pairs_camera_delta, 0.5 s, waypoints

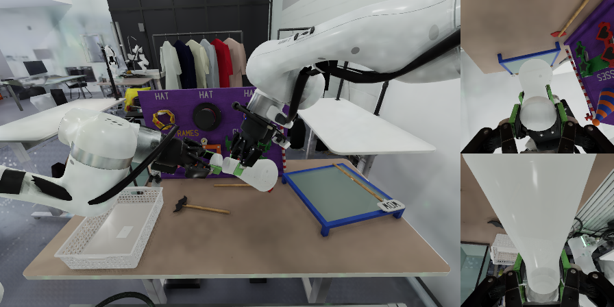R 12 43 607, -41 87 27, 36 43 -83, 47. L -42 28 581, 82 26 52, -27 -63 73, 51. Camera 558, -4 -87 -48

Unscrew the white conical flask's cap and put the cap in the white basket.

R: position x=+157 y=-56 z=+23 rotation rx=-6.2 ry=-6.8 rz=+32.0 grip=-40 | L: position x=-154 y=+91 z=+44 rotation rx=-8.6 ry=-8.6 rz=+25.3 grip=-40
